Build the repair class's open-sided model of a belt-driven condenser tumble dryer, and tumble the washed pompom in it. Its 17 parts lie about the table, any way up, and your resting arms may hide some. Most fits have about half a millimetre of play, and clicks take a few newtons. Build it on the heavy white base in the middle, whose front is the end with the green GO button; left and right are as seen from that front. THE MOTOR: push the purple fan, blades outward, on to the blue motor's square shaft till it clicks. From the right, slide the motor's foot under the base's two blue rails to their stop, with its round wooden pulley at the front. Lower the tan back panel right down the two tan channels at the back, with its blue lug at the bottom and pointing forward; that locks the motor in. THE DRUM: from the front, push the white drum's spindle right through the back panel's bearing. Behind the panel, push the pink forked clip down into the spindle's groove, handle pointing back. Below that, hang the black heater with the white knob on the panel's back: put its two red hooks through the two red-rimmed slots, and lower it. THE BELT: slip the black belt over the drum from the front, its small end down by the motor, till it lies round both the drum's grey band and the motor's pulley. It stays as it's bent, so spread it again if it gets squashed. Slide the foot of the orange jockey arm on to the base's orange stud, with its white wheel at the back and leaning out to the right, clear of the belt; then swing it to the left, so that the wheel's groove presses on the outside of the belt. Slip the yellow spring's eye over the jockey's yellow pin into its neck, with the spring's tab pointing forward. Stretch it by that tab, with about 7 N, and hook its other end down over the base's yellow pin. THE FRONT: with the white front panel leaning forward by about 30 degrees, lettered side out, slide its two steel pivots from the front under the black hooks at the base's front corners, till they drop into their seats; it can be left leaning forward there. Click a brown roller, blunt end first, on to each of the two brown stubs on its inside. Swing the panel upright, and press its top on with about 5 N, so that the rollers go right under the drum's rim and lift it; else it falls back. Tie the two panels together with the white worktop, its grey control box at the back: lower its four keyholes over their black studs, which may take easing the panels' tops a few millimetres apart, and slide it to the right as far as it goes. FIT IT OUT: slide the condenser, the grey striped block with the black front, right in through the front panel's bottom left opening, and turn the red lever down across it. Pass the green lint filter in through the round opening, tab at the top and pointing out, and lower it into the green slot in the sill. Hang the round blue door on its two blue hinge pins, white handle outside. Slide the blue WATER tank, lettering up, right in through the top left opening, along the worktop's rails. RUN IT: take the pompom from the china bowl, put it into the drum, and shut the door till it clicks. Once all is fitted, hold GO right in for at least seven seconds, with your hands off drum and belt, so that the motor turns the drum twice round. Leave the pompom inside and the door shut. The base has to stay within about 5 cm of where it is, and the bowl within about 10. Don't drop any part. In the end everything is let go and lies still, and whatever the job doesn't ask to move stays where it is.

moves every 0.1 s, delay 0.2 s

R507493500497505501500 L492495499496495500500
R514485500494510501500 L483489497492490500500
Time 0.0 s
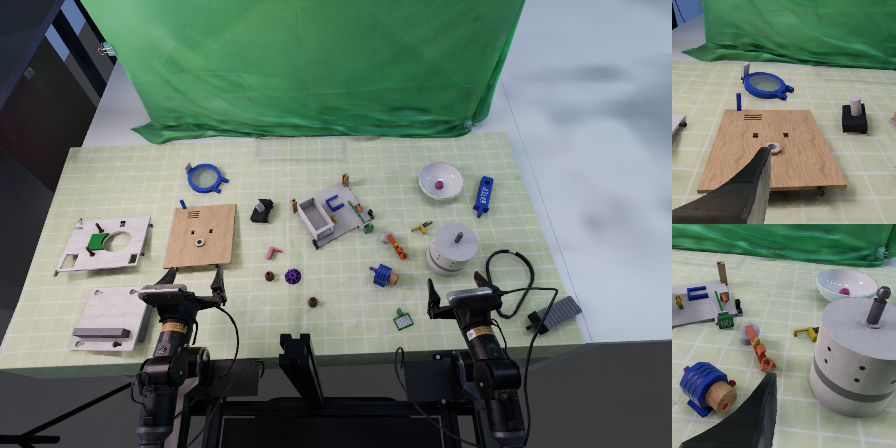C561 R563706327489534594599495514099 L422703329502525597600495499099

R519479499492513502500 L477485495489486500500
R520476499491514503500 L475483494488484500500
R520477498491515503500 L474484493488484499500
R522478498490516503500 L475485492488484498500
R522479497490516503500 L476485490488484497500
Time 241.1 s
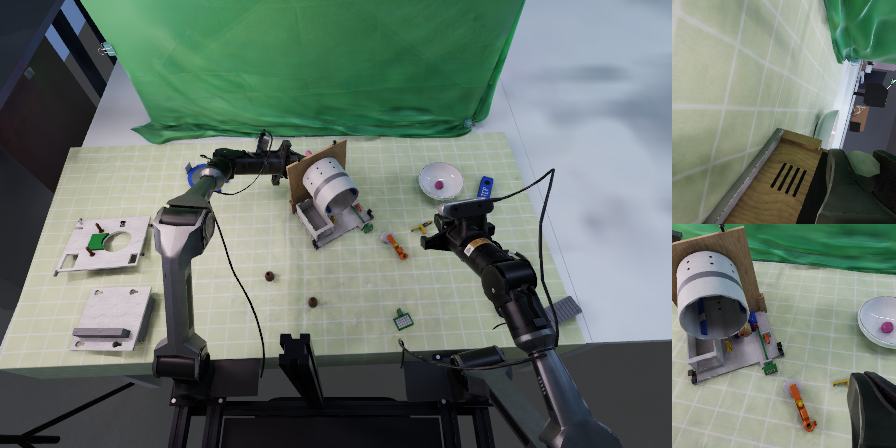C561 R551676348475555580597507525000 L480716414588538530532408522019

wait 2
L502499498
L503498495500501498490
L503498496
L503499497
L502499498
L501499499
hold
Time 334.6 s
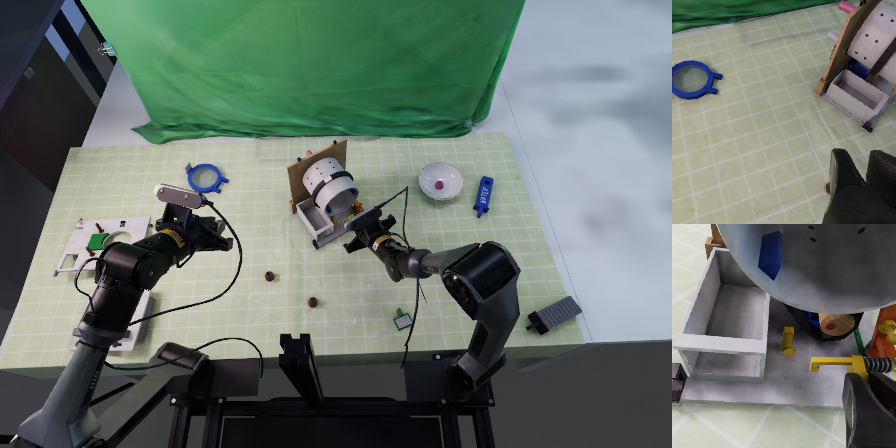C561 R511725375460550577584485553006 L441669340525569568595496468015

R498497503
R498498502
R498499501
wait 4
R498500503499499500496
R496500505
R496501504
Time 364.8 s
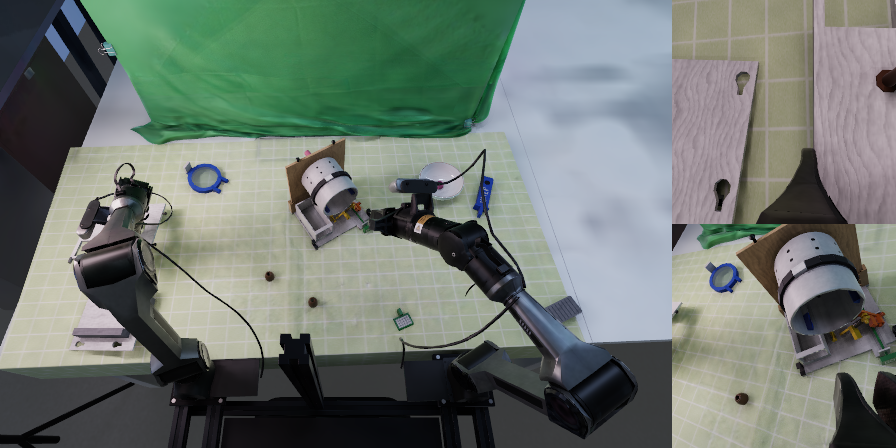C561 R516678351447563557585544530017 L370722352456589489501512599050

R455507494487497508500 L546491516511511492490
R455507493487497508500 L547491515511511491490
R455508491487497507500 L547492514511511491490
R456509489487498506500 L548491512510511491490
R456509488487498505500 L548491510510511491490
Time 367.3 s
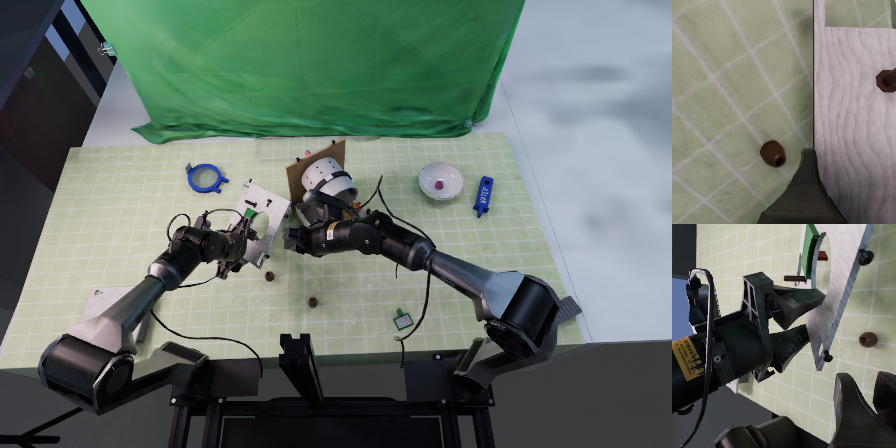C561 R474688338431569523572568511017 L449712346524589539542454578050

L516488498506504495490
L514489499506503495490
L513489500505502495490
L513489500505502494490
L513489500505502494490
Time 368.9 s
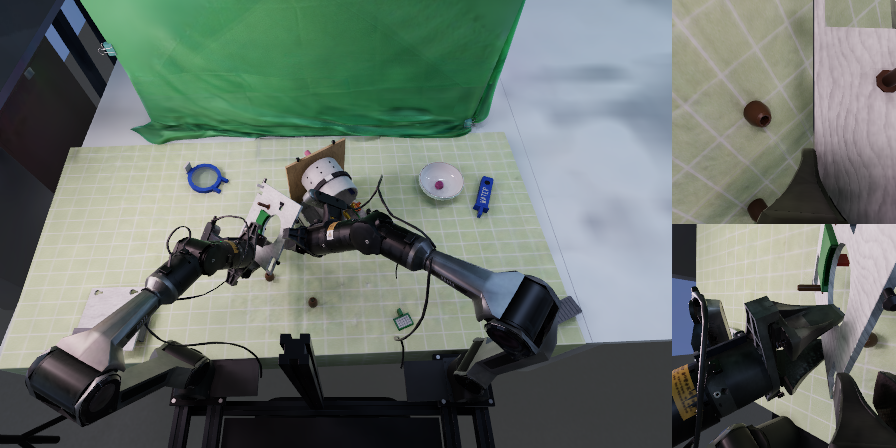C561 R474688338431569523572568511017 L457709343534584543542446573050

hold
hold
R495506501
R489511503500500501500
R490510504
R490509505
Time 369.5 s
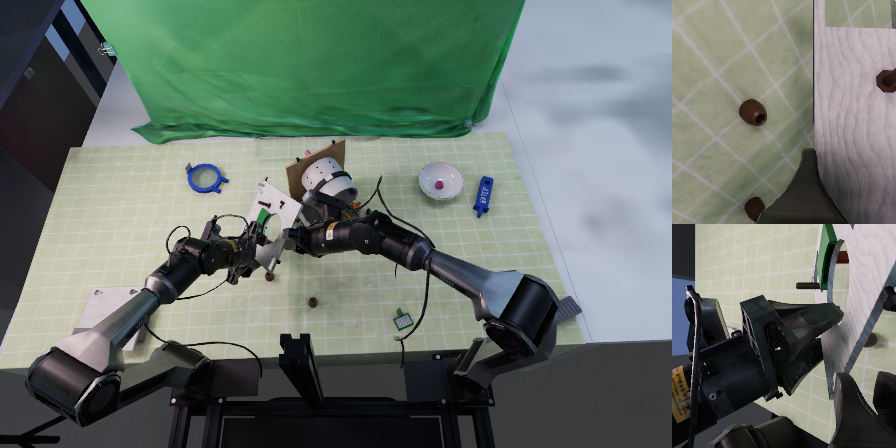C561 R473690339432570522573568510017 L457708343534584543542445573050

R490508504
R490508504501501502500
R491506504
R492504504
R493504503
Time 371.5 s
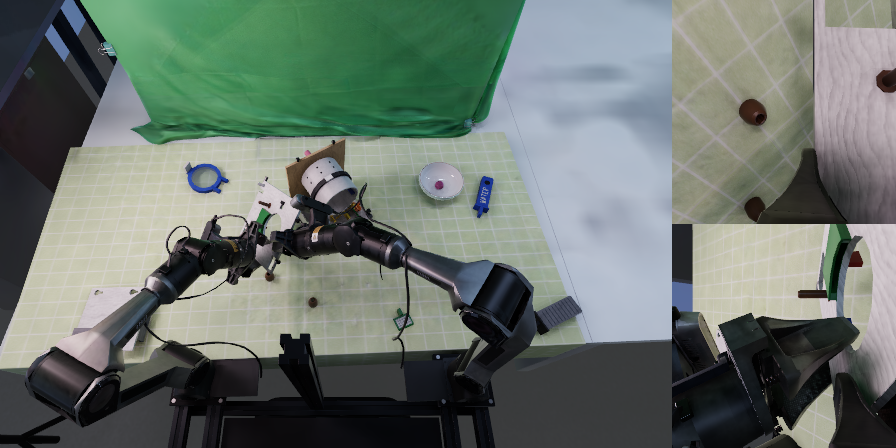C561 R466697341431568523571569510017 L457708343534584543542445573050

R500500500500500500495
hold
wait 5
L500500500500500500514
L500500500500500500511
L500500500500500500506
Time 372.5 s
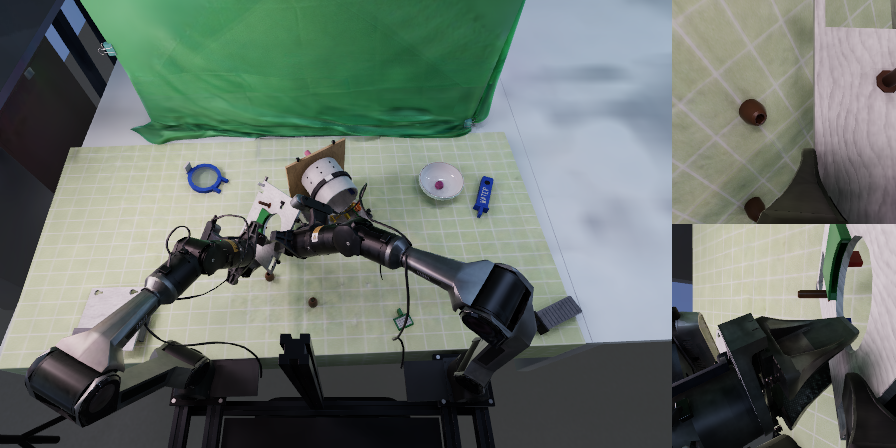C561 R466697341431568523571569510006 L457708343534583543541445573053

L499502499
L499503498
L499503498
L496494494
L492486490
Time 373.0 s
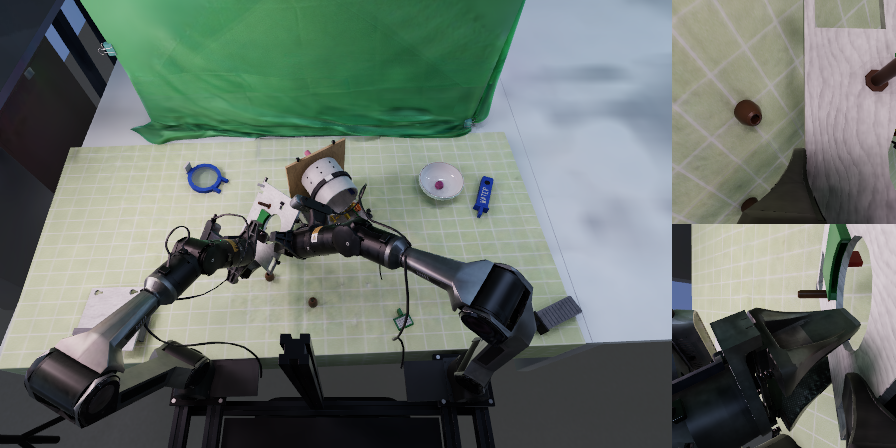C561 R466697341431568523572569510006 L457708344535583544541444572060

L489479487
L488477486
L490486489
L494495493
L496501497
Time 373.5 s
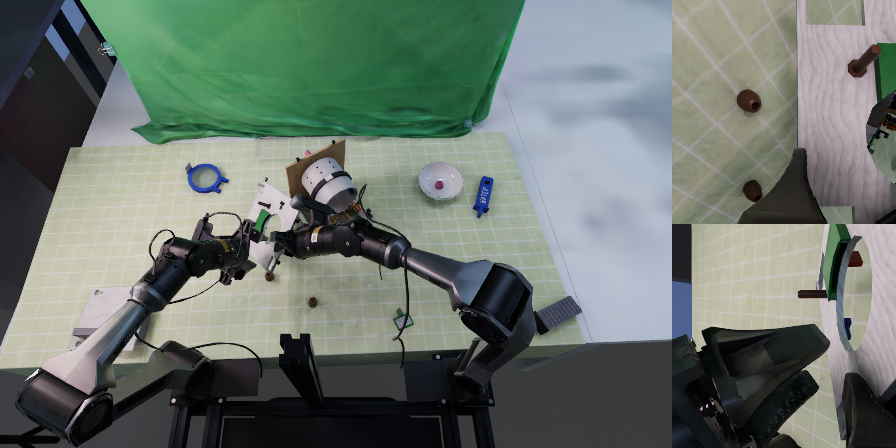C561 R466697341431568523572569510006 L455700340536582544541443571060

L497501498
L497501499
L497501499
L497501499
L498501500
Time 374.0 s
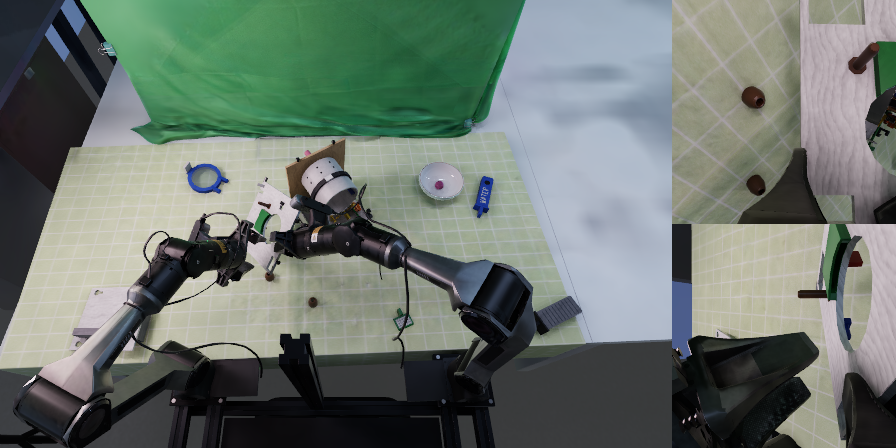C561 R466697341431568523572569510006 L454700339535583544542444572060

hold
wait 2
L499497498
L498494497
L496487496503504502500
L494482497506508505500
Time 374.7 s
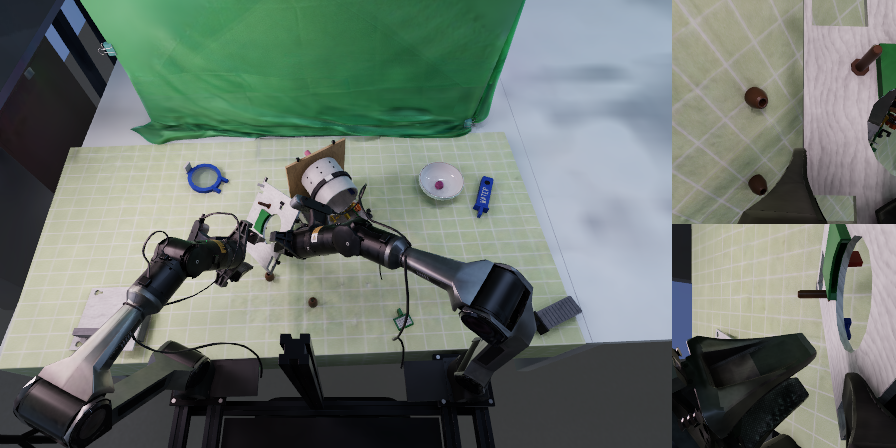C561 R466697341431568523572569510006 L454699338535583543542445572060

L493480498509513508500
L493481500511515510500
L493483501512517511500
L494484501512517512500
L494484501512517513500
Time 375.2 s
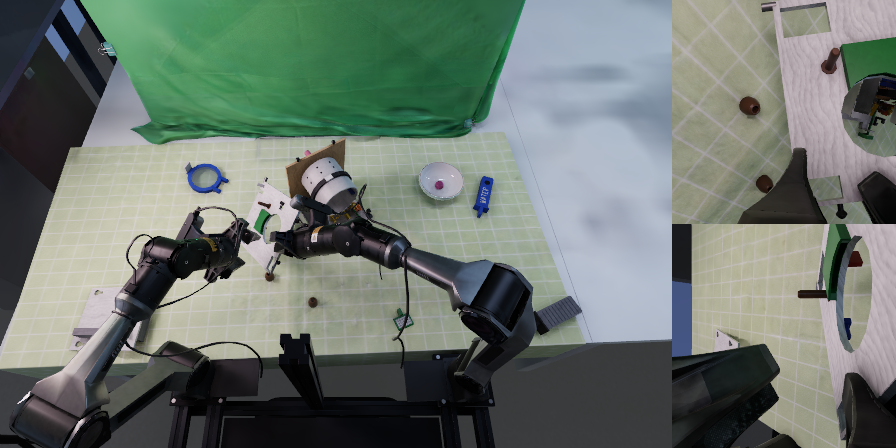C561 R466697341431568523572569510006 L451691338535581547557442558060

L494484502512517513500
L494485502512517513500
L495485502512516513500
L494485501512516513500
L494485502512516514500
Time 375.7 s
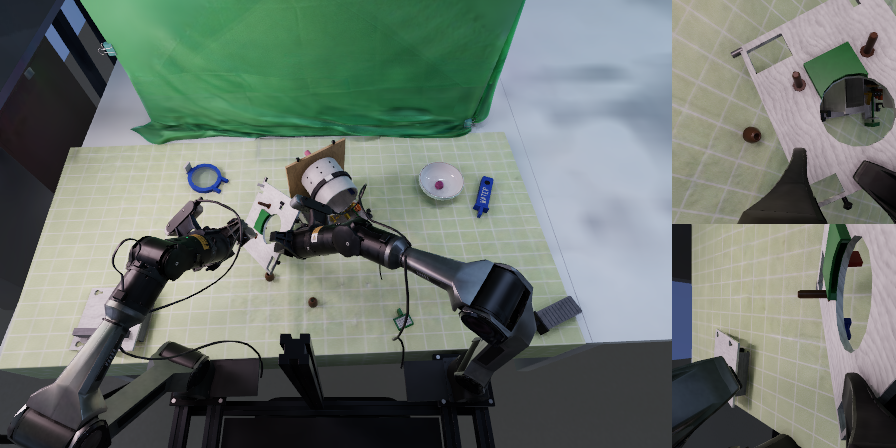C561 R466697341431568523572569510006 L449685339533578553578446532060

L494485501512516514500
L494485502512516514500
L494485502512515515500
L494485502512515515500
L493484501512515515500
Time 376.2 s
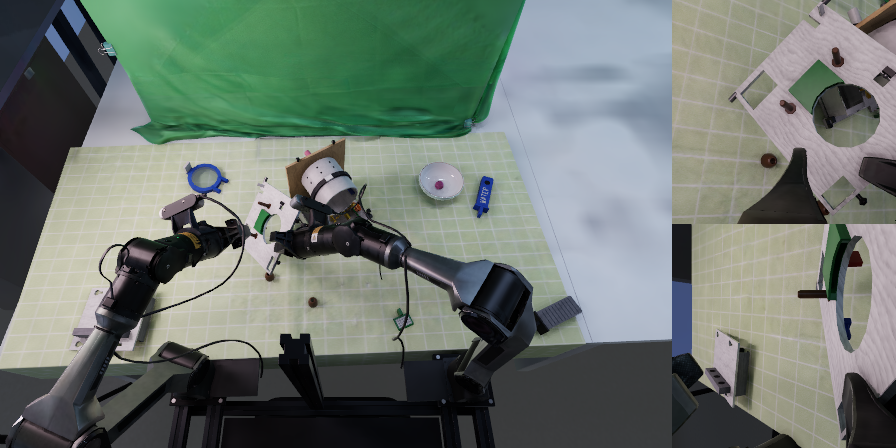C561 R466697341431568523572569510006 L446679339531575558591459505060

L494484501512515515500
R499491502498501502496 L494484501512514516500
R498483504496502504496 L494485501511514516500
R497469506494504506496 L494486501510512515500
R498459508492507507496 L496488501509511513500
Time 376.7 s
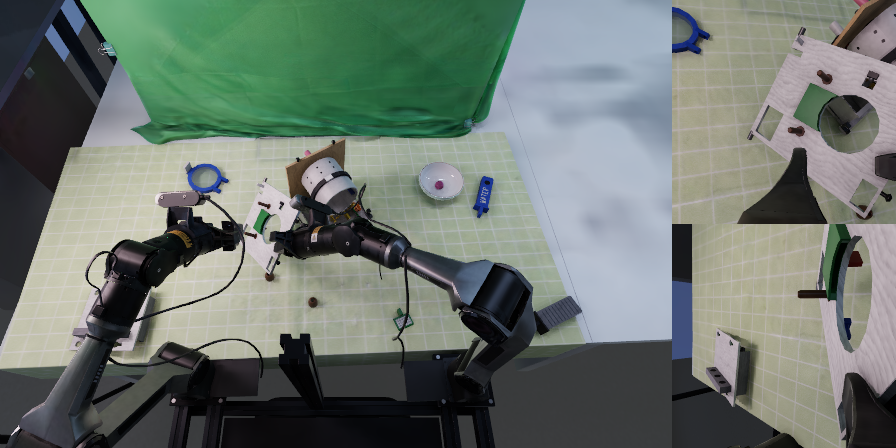C561 R466696341430568521571570509006 L443673340527571565596481481060

R500454509491508508496 L496489500508510511500
R505453509491508508496 L498493500505507508500
R509455508491508507496 L500496500503504504500
R511456507491508507496 L500498500
R515457506492508506496
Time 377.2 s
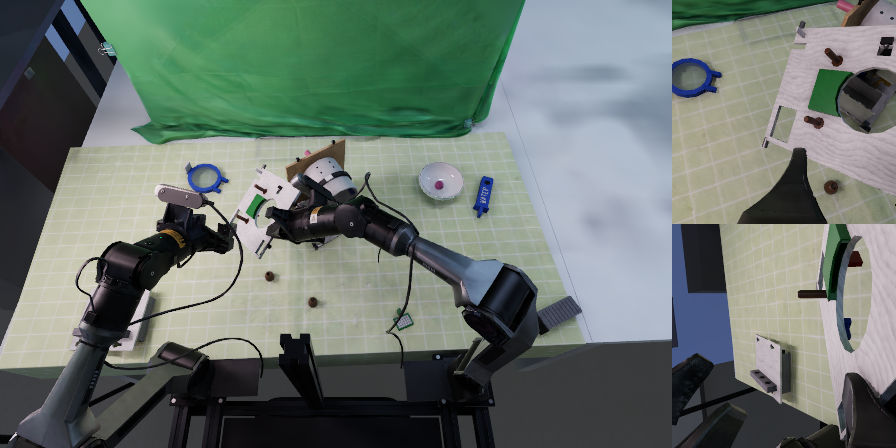C561 R465678344425563520563577494006 L441669340525569568595496468060

R519458505493508506496
R522459504493509505496
R526461504493509505496
R529463503493510504496
R531465502494510504496
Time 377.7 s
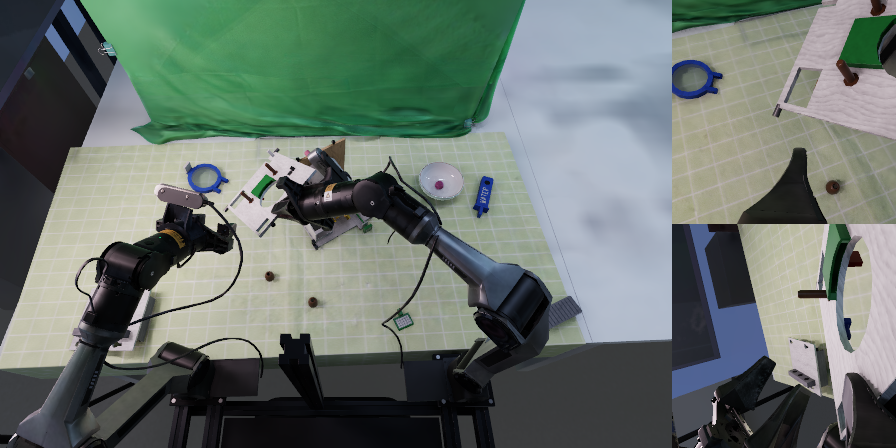C561 R471661346422558523555581480006 L441669340525569568595497468060

R534469500494510504496
R537472500494511503496
R538475499495511503496
R541480497495512502496
R543484497495513501496
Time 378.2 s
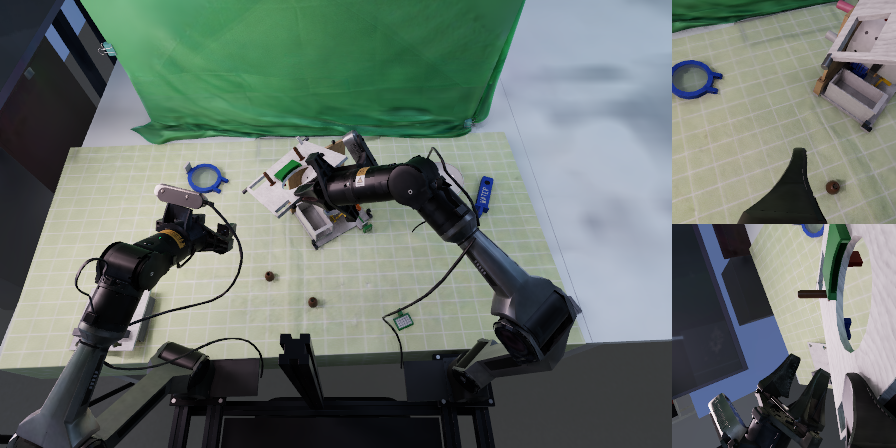C561 R485648346423556529547582466006 L441669340525569568595497468060

R544489496495513500496
R544501496494513499496
R545509495494514498496
R544513495493514498496
R541522496492512497496
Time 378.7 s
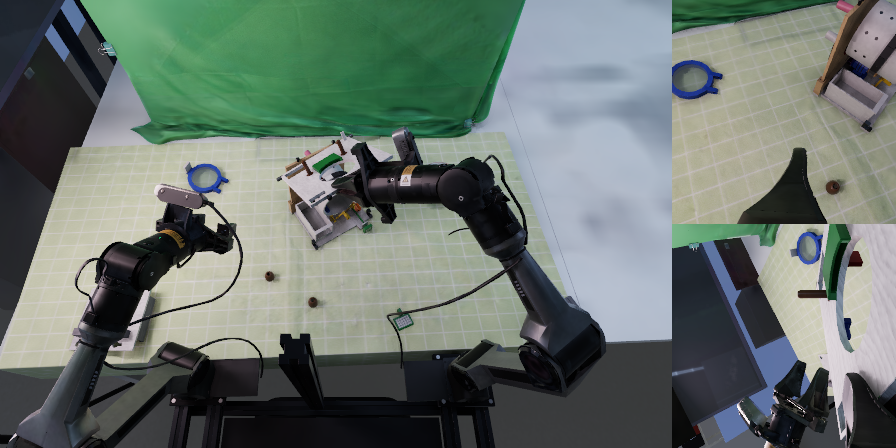C561 R502642343427556539539581455006 L441669340525569568595497468060

R537529497492511496496
R533535497491509495496
R523540500489505495496
R515543503488501495496
R508546505487498496496
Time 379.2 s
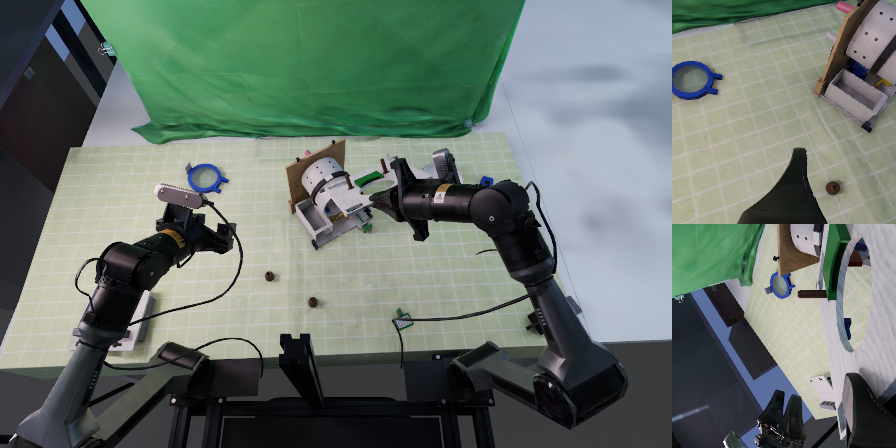C561 R518652342437564543535574442006 L441669340525569568595497468060

R500547509486495497496
R494548512484493498496
R491547514484492499496
R487546514484491499496
R486542514484492500496
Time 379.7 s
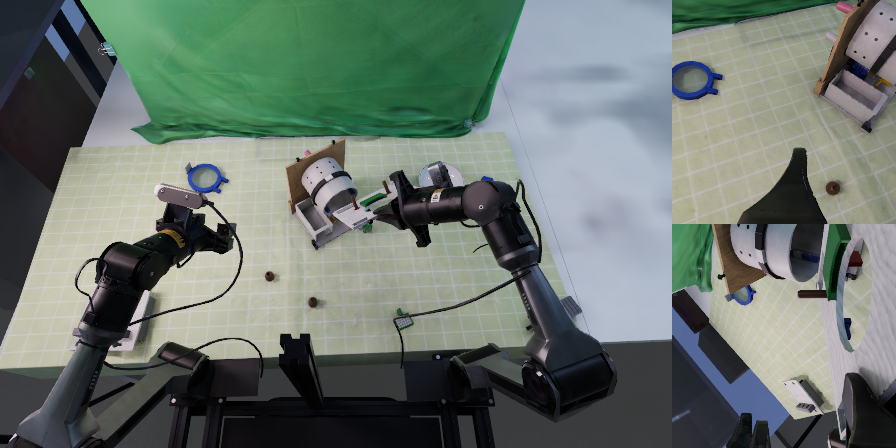C561 R518668345437572528542562434006 L441669340525569568595497468060

R487537512486493500496
R492524507490495500496
R493517507492497500496
R493514508493498499496
R493515508493499499496
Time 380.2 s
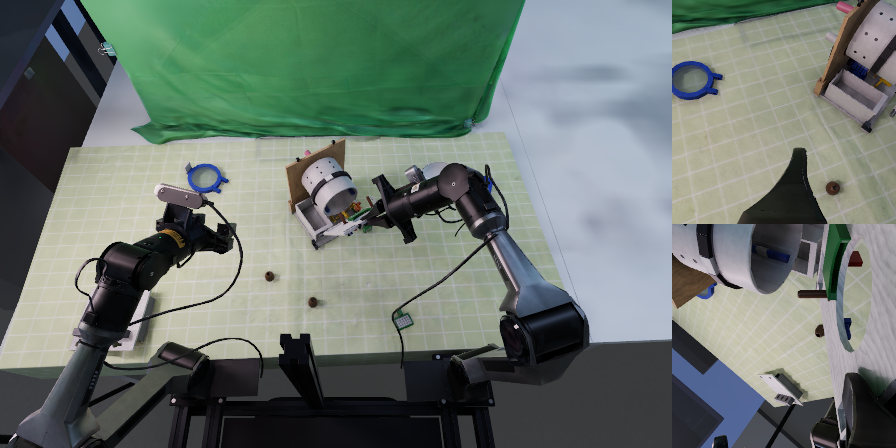C561 R514681349436576511548551429006 L441669340525569568595497468060

R494514505493499499496
R495512503493499499496
R495510503494499499496
R495511502494500498496
R495511502494500498496
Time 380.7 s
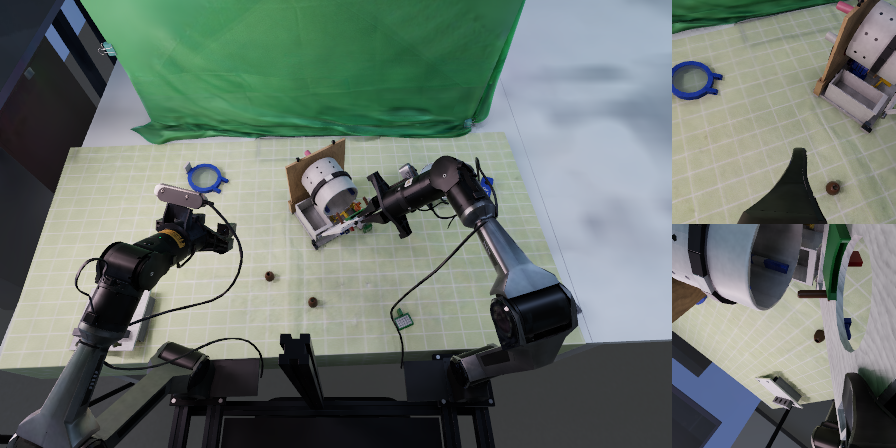C561 R512685353437577507550548427006 L441669340525569568595497468060

R495512502493500498496
R497511502494500498496
R498509500495500498496
R499507498495500498496
R499506498496500499496
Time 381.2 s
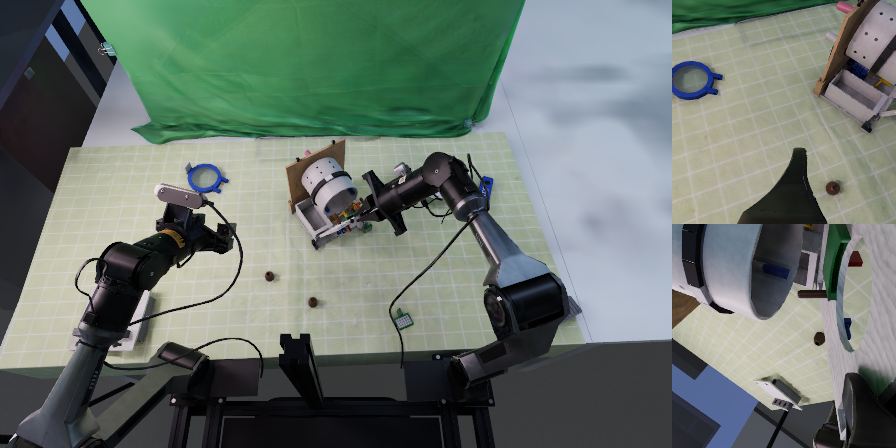C561 R511687355438578505550545426006 L441669340525569568595497468060

R500506498496500499496
R500506497496500499496
R500505498496500499496
R500503498
hold
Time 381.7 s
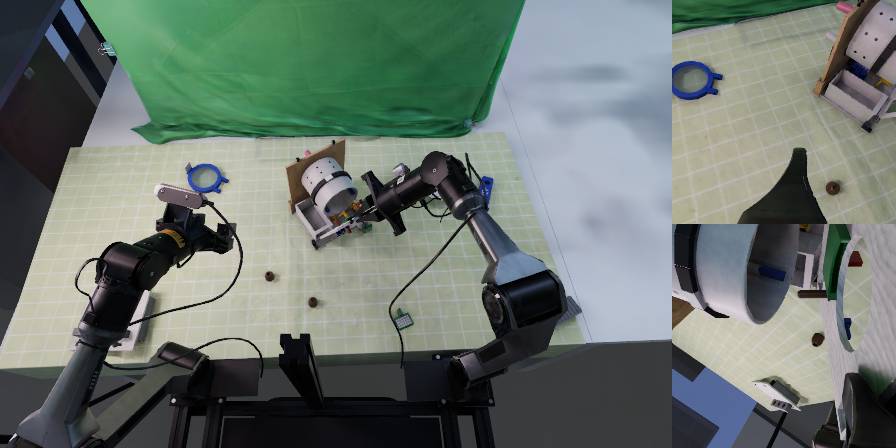C561 R510688355438579503550542425006 L441669340525569568595497468060

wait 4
R499502500
R498505500501499501496
R497507499
R498510499
R498511500
R498509501
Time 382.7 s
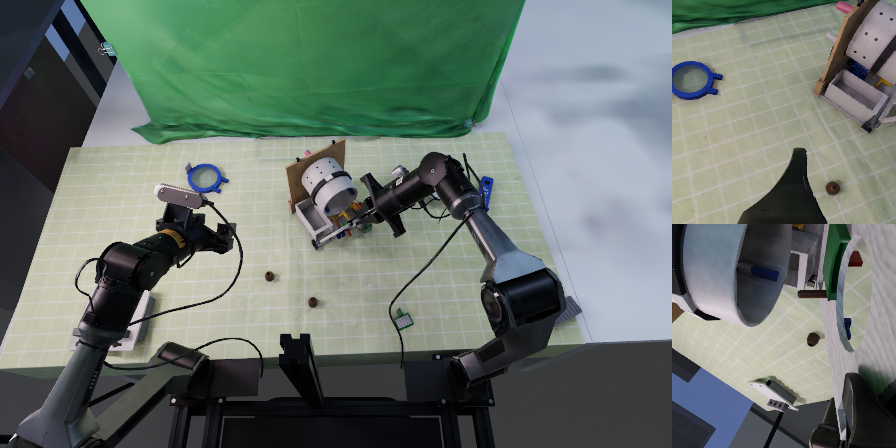C561 R510690354439579502552541425006 L441669340525569568595497468060

R498506501
R498503501
R498502501
R498502501
R499502501
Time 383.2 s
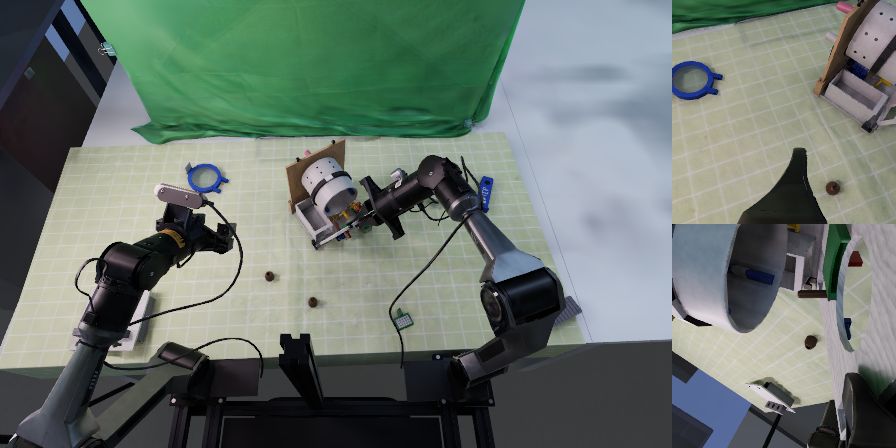C561 R510691354439579501552541425006 L441669340525569568595497468060

hold
hold
hold
hold
hold
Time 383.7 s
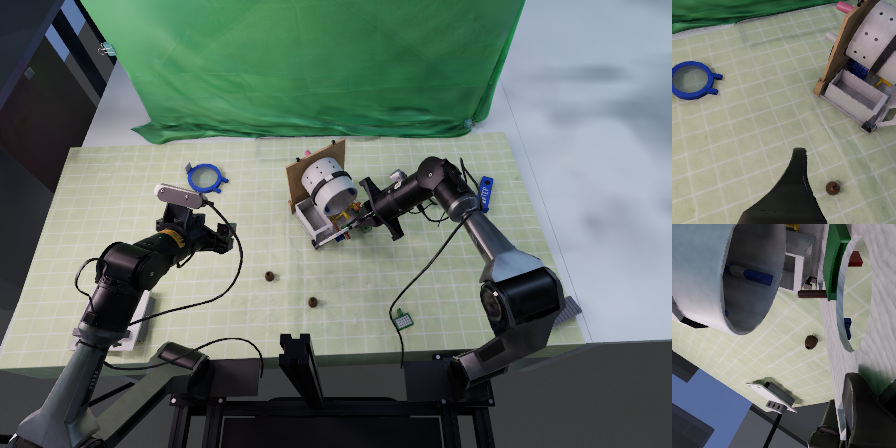C561 R510692354438579501551541425006 L441669340525569568595497468060

R498500500501502500496
R495502499501504500496
R496503498501503500496
R497502498
R500500498
R501500497
R501499496
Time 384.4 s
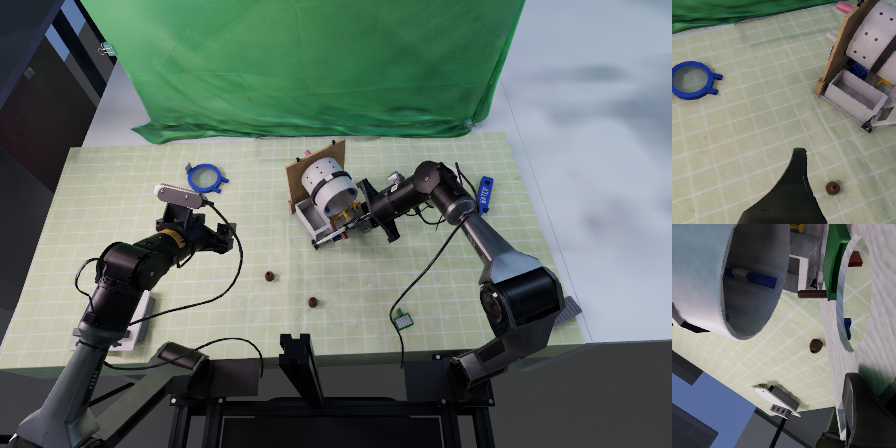C561 R508694354438579504549543424006 L441669340525569568595497468060

R501499496
R503498497499501499496
R504497498499502499496
R504497499
R505496499
R503497499499503499496
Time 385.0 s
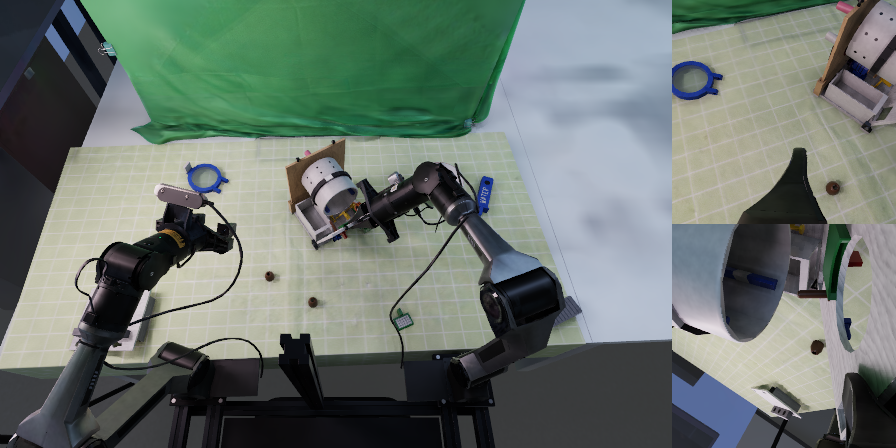C561 R508694354438579505549543424006 L441669340525569568595497468060

R500497498499504499496
R499497499499504499496
R500497500500505499496
R500498501500505499496
R499498502500505499496
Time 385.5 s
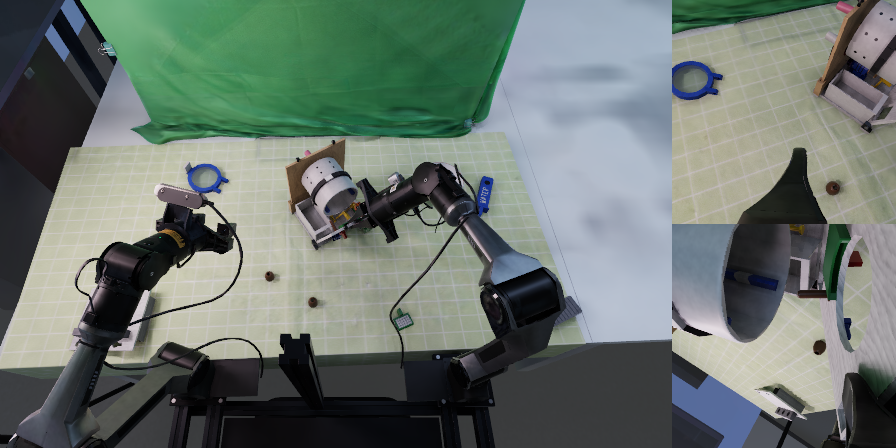C561 R508694354439579506547542422006 L441669340525569568595497468060

R499498501500504499496
R500498501500503499496
R498498500
R497498499
R495498498
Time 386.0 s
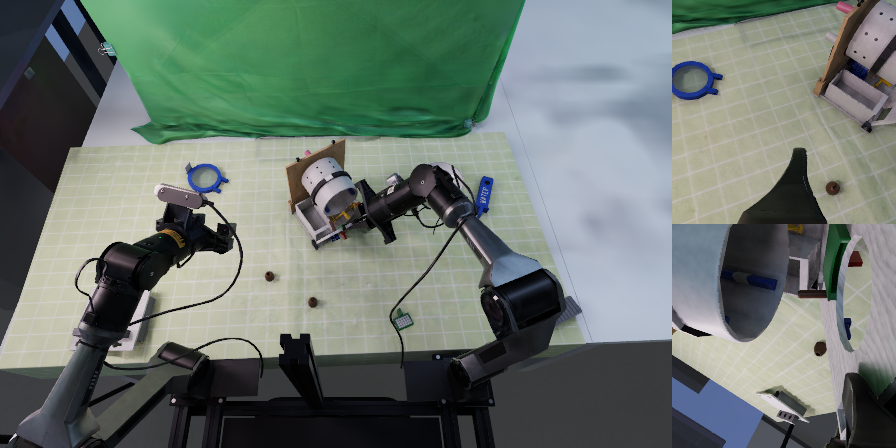C561 R507694354440579506546541422006 L441669340525569568595497468060

R494497497
R493497496
R492497495500500501496
R494497497
R495497498500498501496
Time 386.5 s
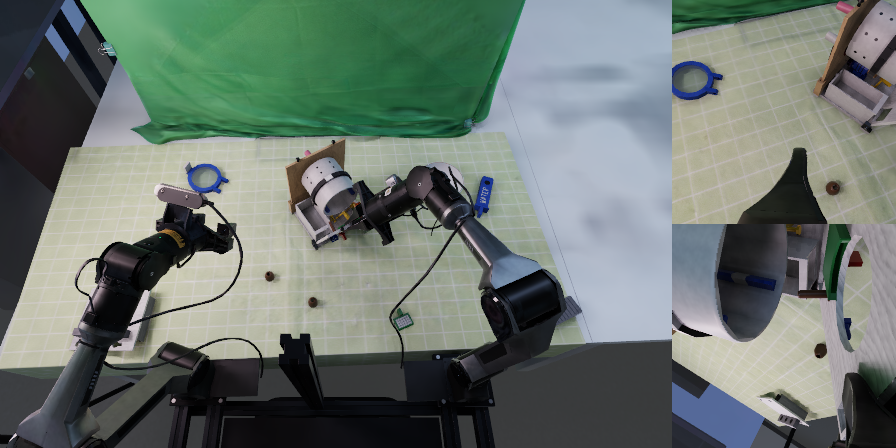C561 R506694353441580508546541421006 L441669340525569568595497468060

R495497499500497501496
R495497500500496502496
R495497501500496502496
R496498501499496502496
R496497501499496502496
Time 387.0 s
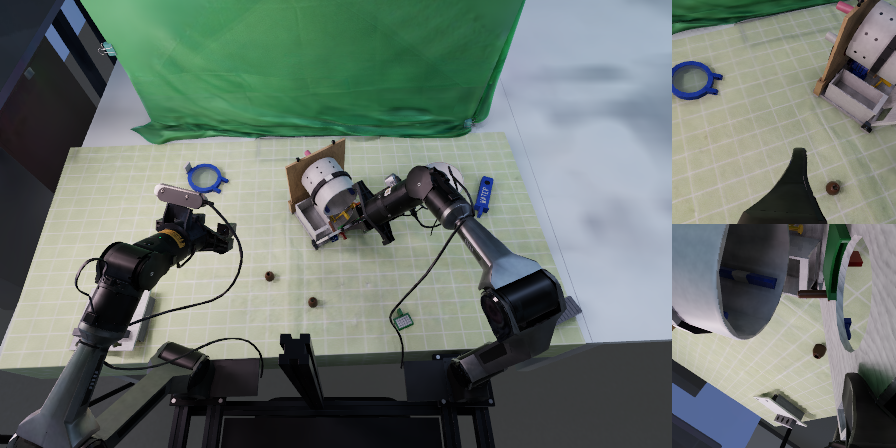C561 R506694354441580507548542423006 L441669340525569568595497468060

R495497501499495502496
R497498501499496502496
R498499501499497502496
R499500502499498502496
R500500502
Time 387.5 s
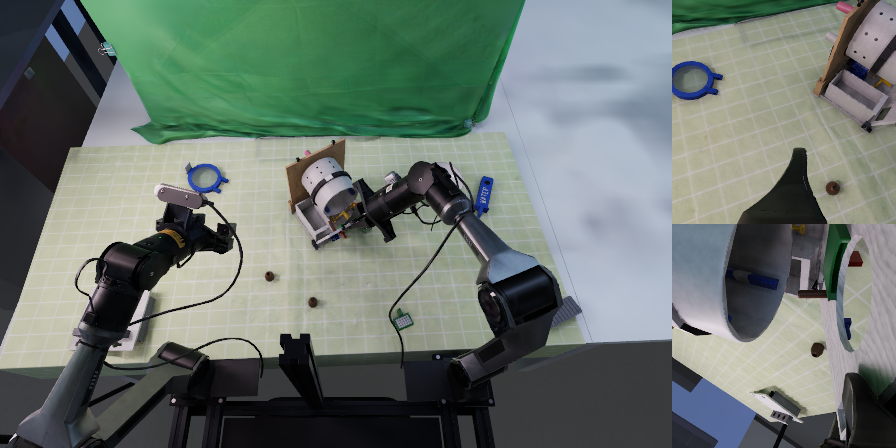C561 R507694355440580505550542424006 L441669340525569568595497468060

R501500502
R501501503500500501496
R501502502
R501503502
R501503502
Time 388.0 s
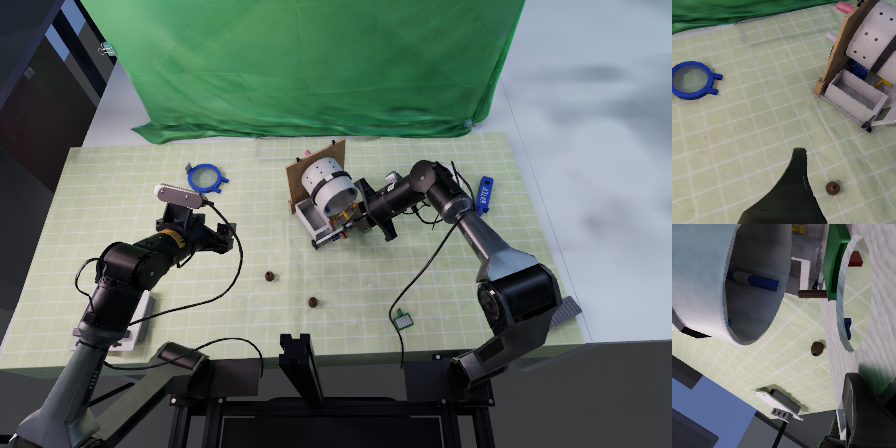C561 R507694355439579504549541423006 L441669340525569568595497468060

R500502502
R500502502
R500502502
R500502502
R500502502
R500502501
hold
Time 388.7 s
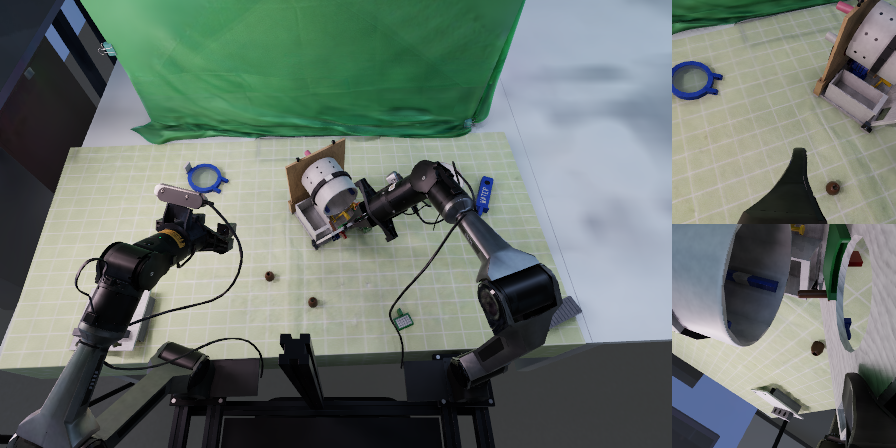C561 R507695355439579504549542423006 L441669340525569568595497468060

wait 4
R505507493506500504496
R510513486512500507496
R514518481516500509496
R514519480518501510496
R510514487512501506496
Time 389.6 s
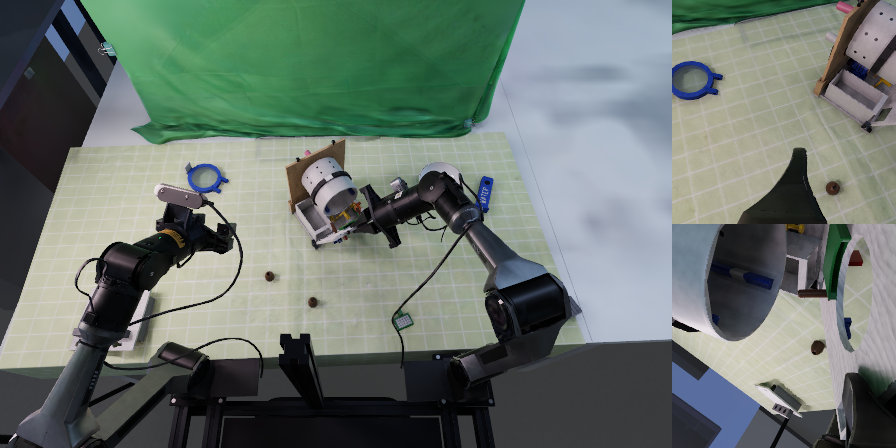C561 R510697351433573511546553428006 L441669340525569568595497468060

R508514489511501506496
R507514490510501506496
R508515490511500506496
R505510494507501504496
R504508495506501503496
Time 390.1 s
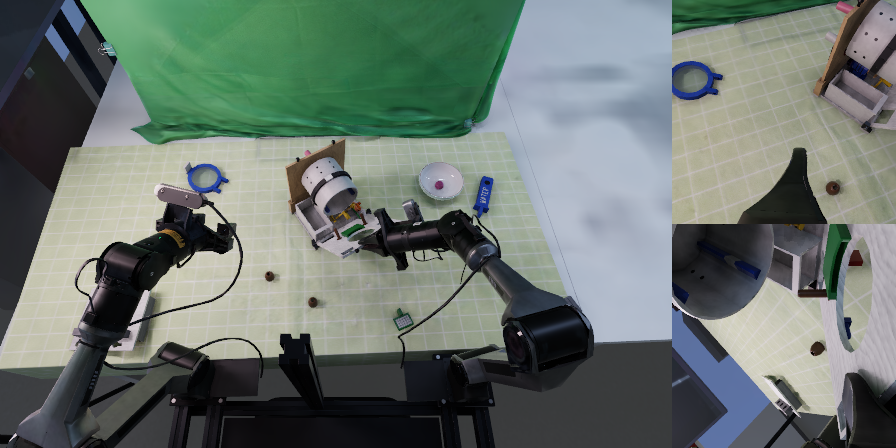C561 R514703345425562523539569439006 L441669340525569568595497468060

R504508496505501503496
R504508495505501502496
R504507496505501502496
R504507496505501502496
R504507496505500502496
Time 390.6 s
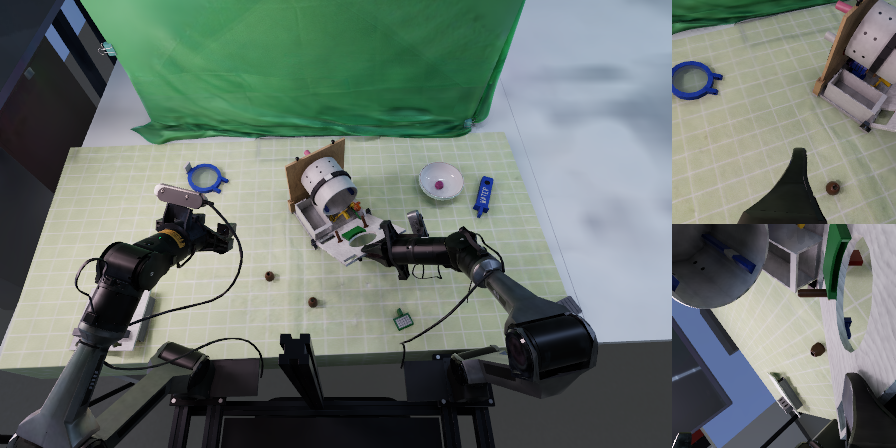C561 R515706343422556528535576445006 L441669340525569568595497468060

R504506496504500502496
R503504497503500501514
R502502498501500501514
R501500499500500501509
R498497496497500503500
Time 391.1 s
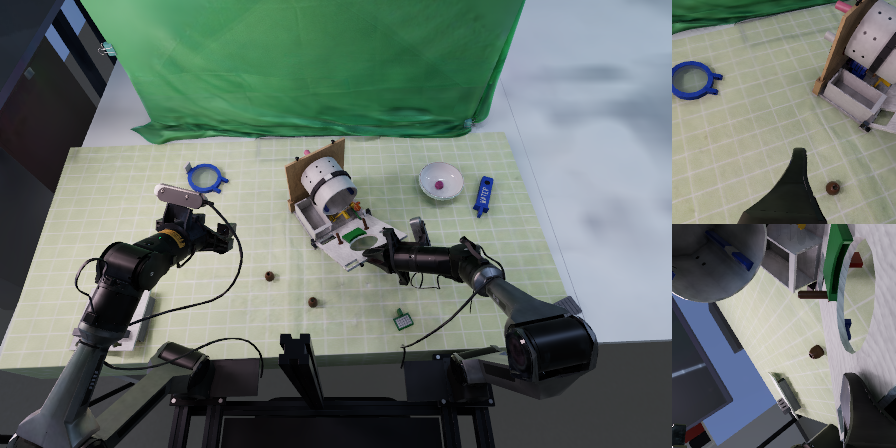C561 R517709343423554533535580451017 L441669340525569568595497468060

R498497494496500504500
R497497494495500504500
R497497494496500504500
R497497495497500503500
R498498496
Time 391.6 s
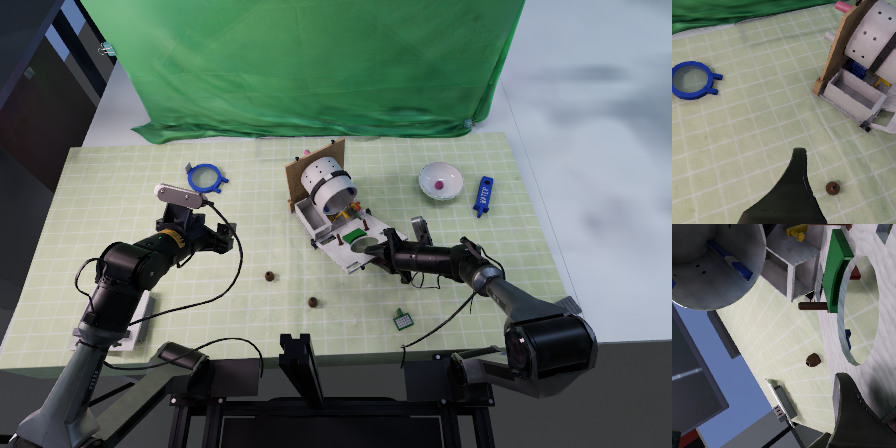C561 R517709343422554533534580450018 L441669340525569568595497468060

R498498498
R499498499
hold
hold
R501503497
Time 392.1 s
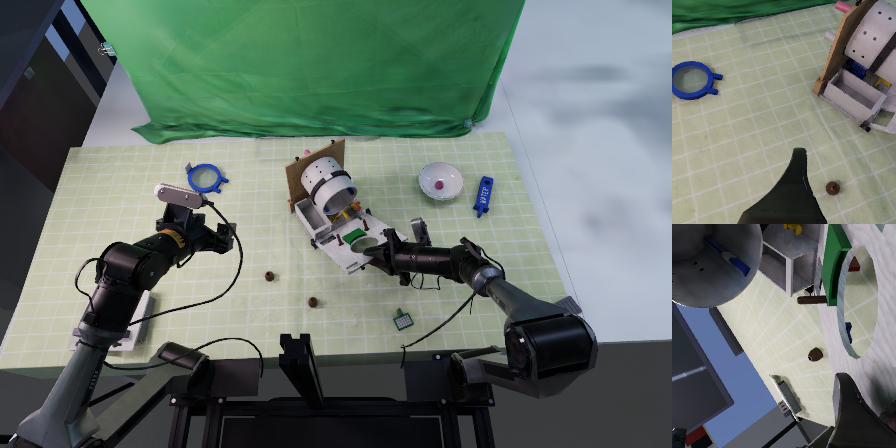C561 R517709342421553532533579448018 L441669340525569568595497468060

R503506495
R504509494
R505510494
R504510495
R504509496
R503508497
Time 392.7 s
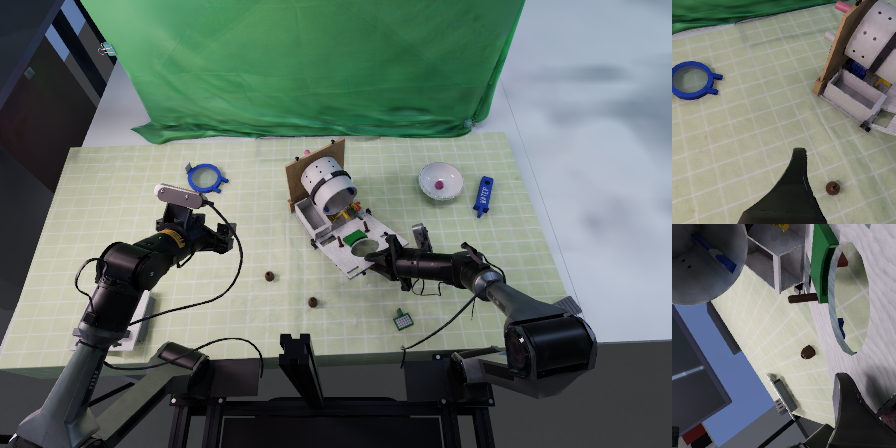C561 R518712339421553531533579448018 L441669340525569568595497468060

R503508497
R504510497
R504511496
R503509497
R502507499
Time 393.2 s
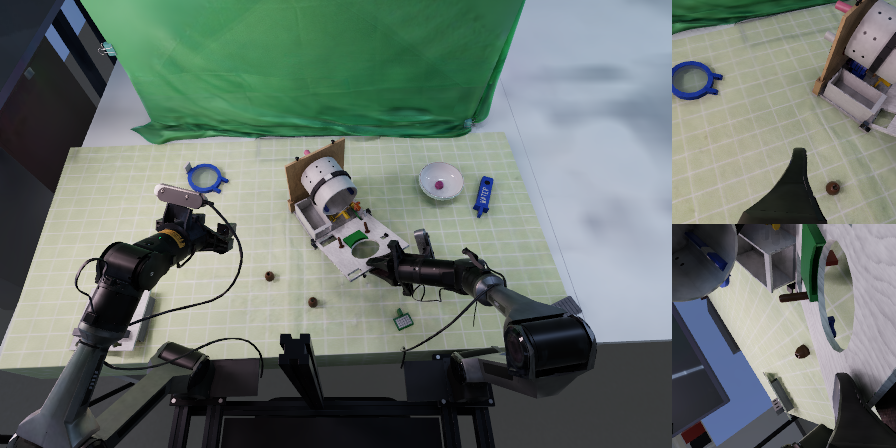C561 R519714337421552532532580449018 L441669340525569568595497468060

R501506499
R501506499
R501506499
R501506499
R502505499
